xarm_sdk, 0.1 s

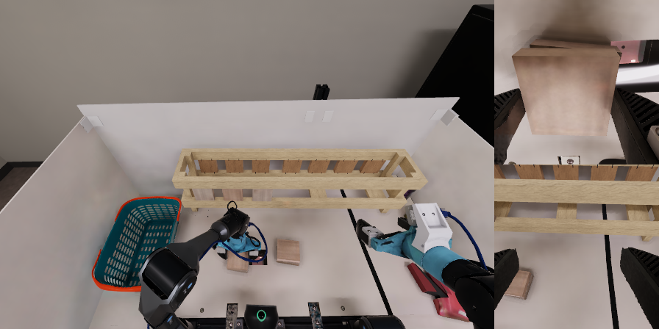R 203 -276 495, 79 4 -61, 4 -100 -1, 95. L 229 116 186, -11 3 -99, -9 -100 -2, 77. Camera -49 71 1009, 67 1 -74, -1 -100 -2
right.set_servo_cartesian([202.9, -276.3, 494.6, -178.7, -52.6, 1.4])
right.set_gripper_position(850)
left.set_servo_cartesian([228.9, 115.6, 186.3, -179.0, 6.2, -4.9])
left.set_gripper_position(686)

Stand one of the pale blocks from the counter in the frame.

right.set_servo_cartesian([203.0, -276.4, 494.7, -178.7, -52.6, 1.5])
left.set_servo_cartesian([229.8, 114.1, 193.6, -180.2, 4.7, -5.0])
left.set_gripper_position(321)
